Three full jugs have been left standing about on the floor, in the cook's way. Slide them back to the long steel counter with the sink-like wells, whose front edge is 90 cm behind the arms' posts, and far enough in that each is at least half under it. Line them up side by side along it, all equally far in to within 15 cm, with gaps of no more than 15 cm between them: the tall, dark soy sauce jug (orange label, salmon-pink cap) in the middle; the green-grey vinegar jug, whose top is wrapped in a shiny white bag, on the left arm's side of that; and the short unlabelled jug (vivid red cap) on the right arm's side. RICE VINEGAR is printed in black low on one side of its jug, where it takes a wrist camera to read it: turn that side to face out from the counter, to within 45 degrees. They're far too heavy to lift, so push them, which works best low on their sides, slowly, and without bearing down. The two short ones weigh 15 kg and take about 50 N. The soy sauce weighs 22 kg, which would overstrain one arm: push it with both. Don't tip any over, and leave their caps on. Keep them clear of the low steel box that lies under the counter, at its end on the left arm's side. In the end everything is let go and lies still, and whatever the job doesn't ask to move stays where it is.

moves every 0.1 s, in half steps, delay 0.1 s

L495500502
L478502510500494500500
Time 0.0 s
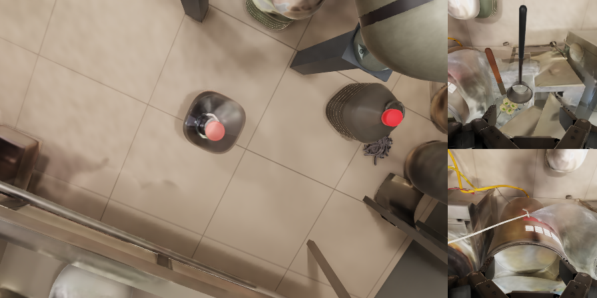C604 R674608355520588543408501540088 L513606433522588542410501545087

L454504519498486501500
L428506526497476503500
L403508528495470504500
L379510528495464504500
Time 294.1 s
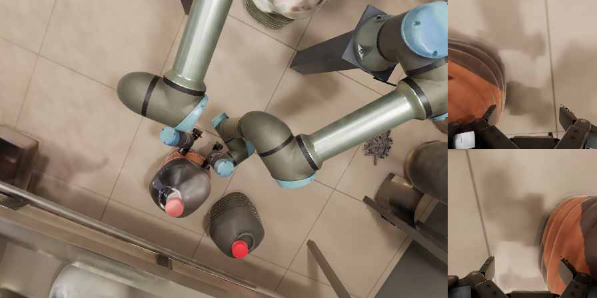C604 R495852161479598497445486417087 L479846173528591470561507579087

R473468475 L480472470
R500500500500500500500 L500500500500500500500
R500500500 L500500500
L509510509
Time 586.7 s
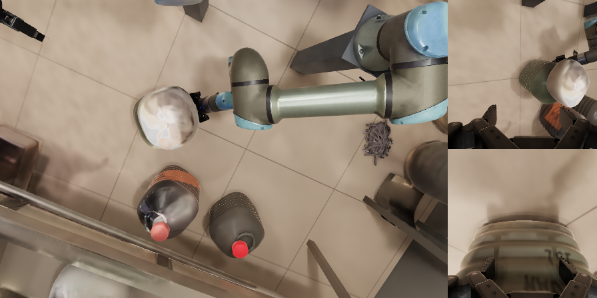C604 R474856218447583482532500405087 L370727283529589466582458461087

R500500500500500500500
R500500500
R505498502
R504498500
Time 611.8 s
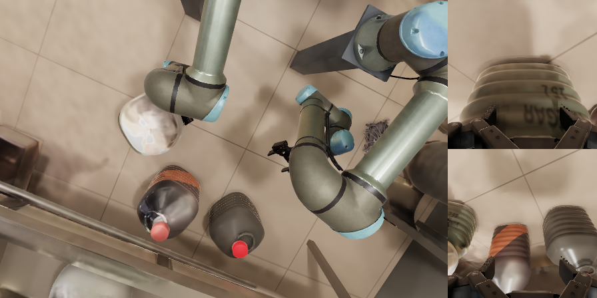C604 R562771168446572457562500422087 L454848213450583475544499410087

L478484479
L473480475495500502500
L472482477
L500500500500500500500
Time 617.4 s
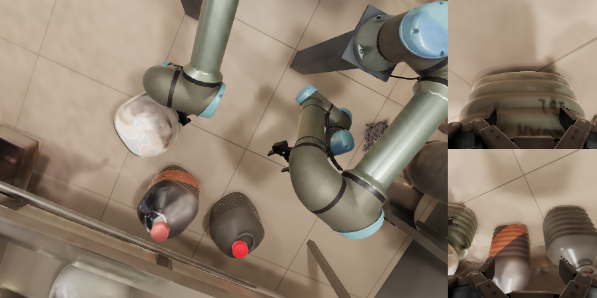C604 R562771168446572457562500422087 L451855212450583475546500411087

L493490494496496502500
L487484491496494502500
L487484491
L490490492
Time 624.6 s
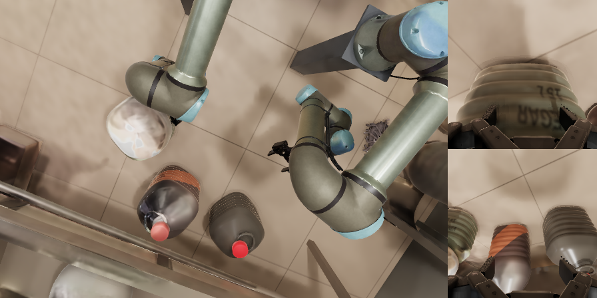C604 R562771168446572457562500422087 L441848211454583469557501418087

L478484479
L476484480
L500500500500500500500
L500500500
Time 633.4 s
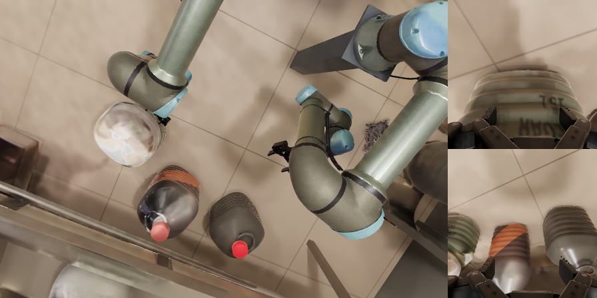C604 R562771168446572457562500422087 L426852208460584463568501427087

L481482487494498505500
L479482488494498505500
L485488491
L485488491
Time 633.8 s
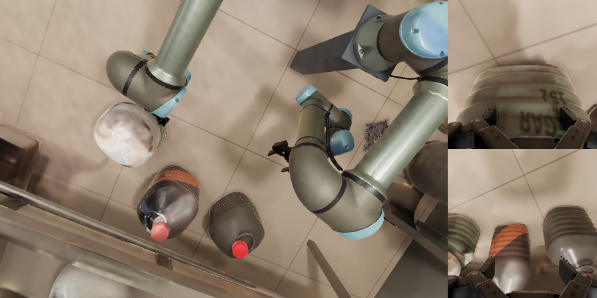C604 R562771168446572457562500422087 L425851207459582461569500428087

L484484490
L483484486
L482482484
L481484482
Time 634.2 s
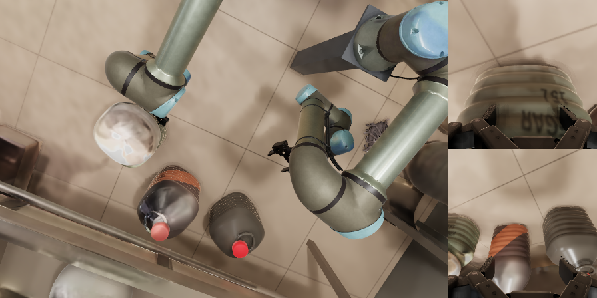C604 R562771168446572457562500422087 L424850207459583461569500428087

L478482481
L473482475
L472478473
L471482474
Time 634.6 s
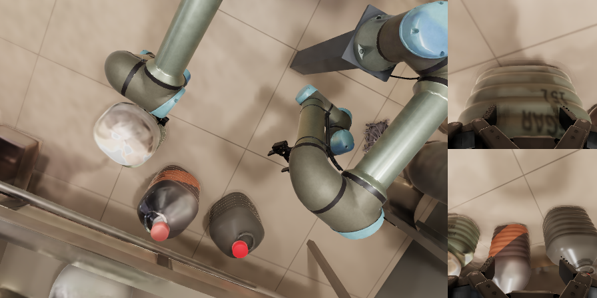C604 R562771168446572457562500422087 L424850207459583461569501428087

L500500500500500500500
L500500500
L507500506
L503498503
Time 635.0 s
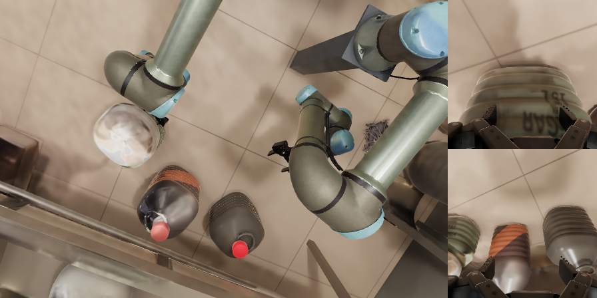C604 R562771168446572457562500422087 L424850207460583462569501428087

hold
L492490493496502502500
L484482483495504502500
L483480481495504502500
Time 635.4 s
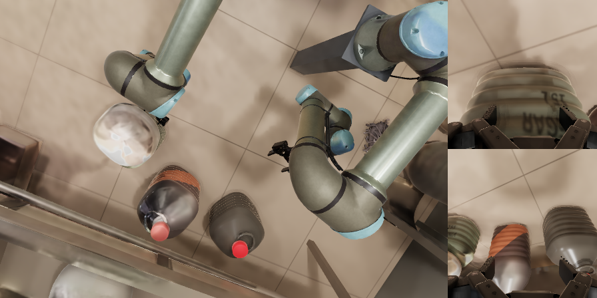C604 R562771168446572457562500422087 L424849207459582461569500427087

L487486486
L487486486
L486482484
L484480483
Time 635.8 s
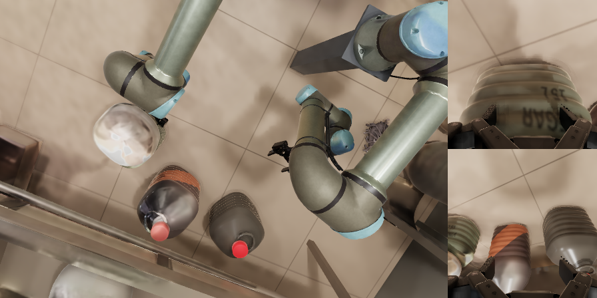C604 R562771168446572457562500422087 L423849206459583462568500427087

L483480481
L479480479
L477480478
L467474466495500504500
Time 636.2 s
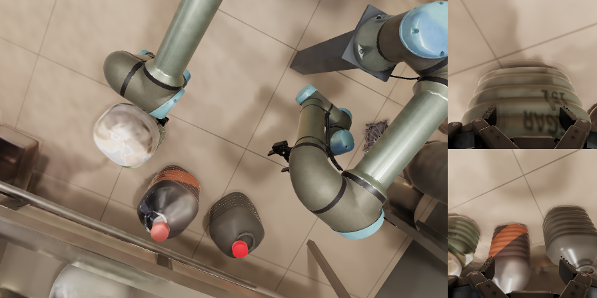C604 R562771168446572457562500422087 L424849207459583462568500427087

L471478469
L471478476
L468480473
L473482479
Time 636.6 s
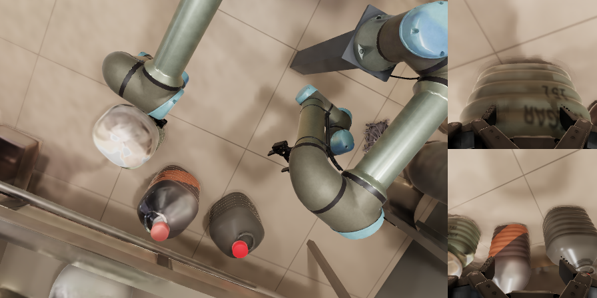C604 R562771168446572457562500422087 L422848205459583462569500427087

L467480475497498503500
L466476474495498504500
L466480474
L471478476495500502500
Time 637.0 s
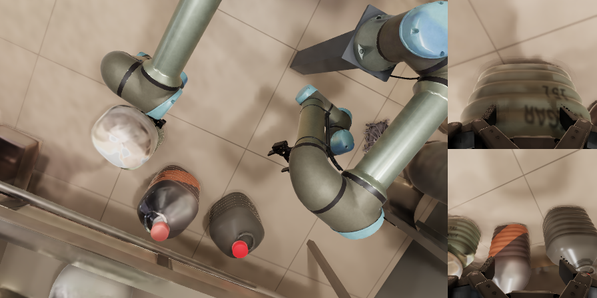C604 R562771168446572457562500422087 L421848205459583461569501428087

L469480475
L500500500500500500500
L500500500
L507500506
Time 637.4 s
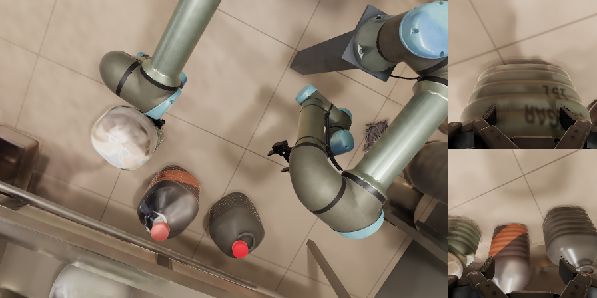C604 R562771168446572457562500422087 L421848205460583461570500428087

L503500503
hold
hold
L503510503498500501500
L507522506496498502500
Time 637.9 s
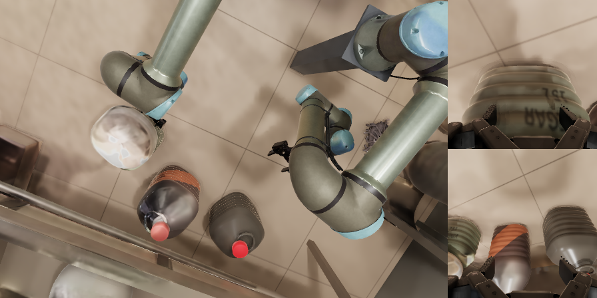C604 R562771168446572457562500422087 L421848205460583462570501428087

L510532508
L509530509496496502500
L505532506
L502534505
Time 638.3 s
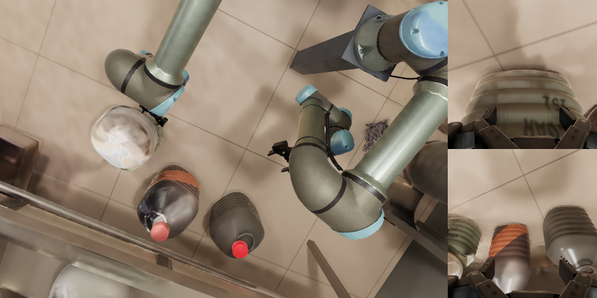C604 R562771168446572457562500422087 L422853206459581459571500429087

L502538504
L502528504
L494516496
L489506490
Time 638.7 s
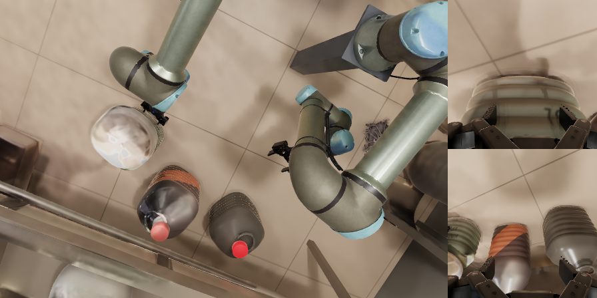C604 R562771168446572457562500422087 L422858206459581459571500429087

L483496486
L480488485
L483484488
L486488489
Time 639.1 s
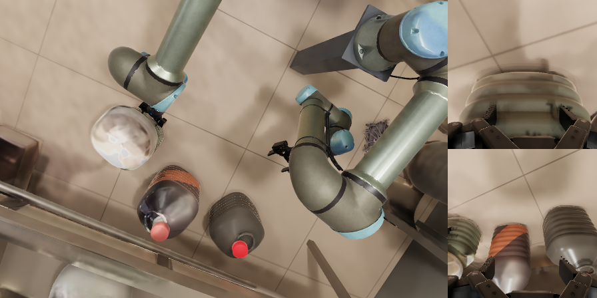C604 R562771168446572457562500422087 L420858204460582459571500430087

L485484487
L483482486
L482480484
L479480483
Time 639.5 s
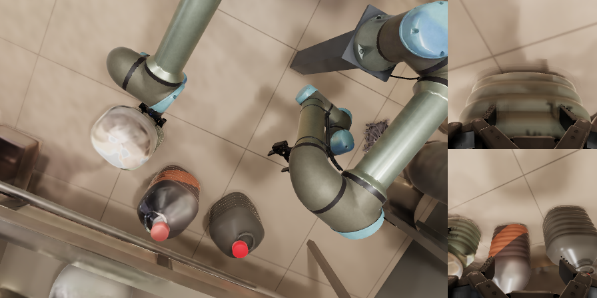C604 R562771168446572457562500422087 L420857204461583460571500430087

L478480479
L477480478
L476480476
L476478476
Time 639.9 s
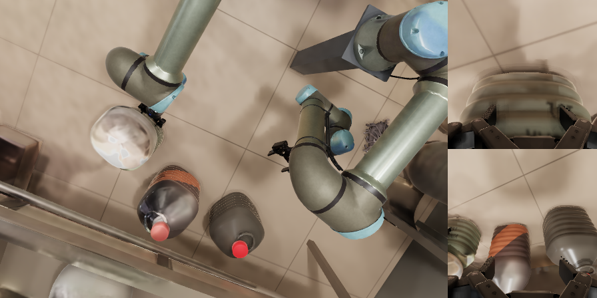C604 R562771168446572457562500422087 L419857204461583460571500429087

L476478476
L478476475
L472478473
L467472466495498504500
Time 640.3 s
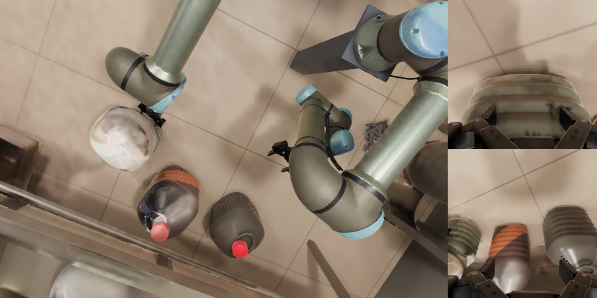C604 R562771168446572457562500422087 L419857204461583460571500429087

L469478470
L500500500500500500500
L500500500
L508502507
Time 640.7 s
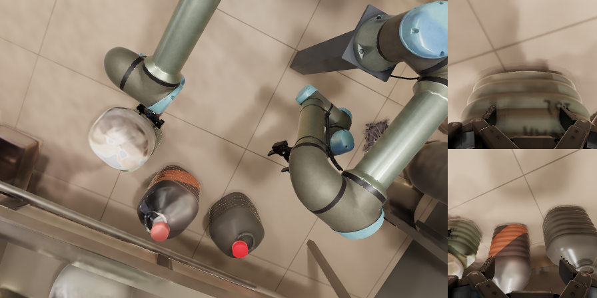C604 R562771168446572457562500422087 L418856203461583460571500430087

L503500503
hold
L492490493497498503500
L482482484495494504500
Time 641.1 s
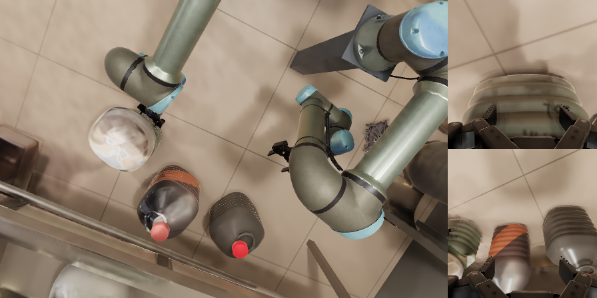C604 R562771168446572457562500422087 L419856204461583460571500430087

L482482484495496504500
L486488489
L485484487
L482484484
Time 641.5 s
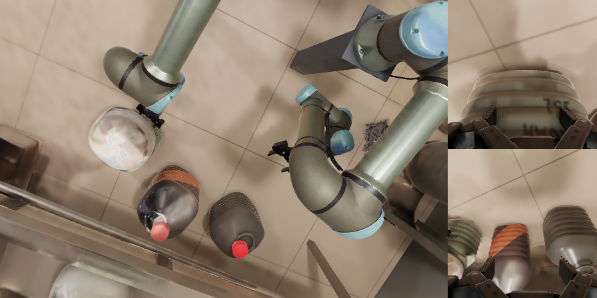C604 R562771168446572457562500422087 L417855202461582459572500431087

L480480485
L478482481
L475480478
L475482478
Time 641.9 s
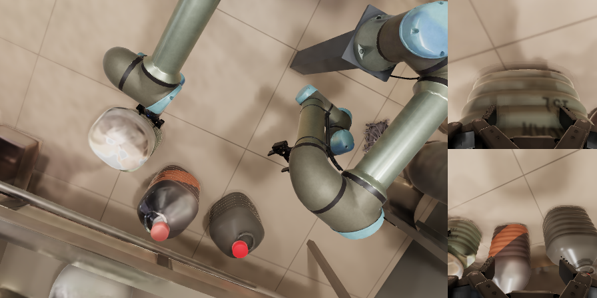C604 R562771168446572457562500422087 L417855202461583459572500431087

L480484480
L479482479
L478480479
L477478478497498503500
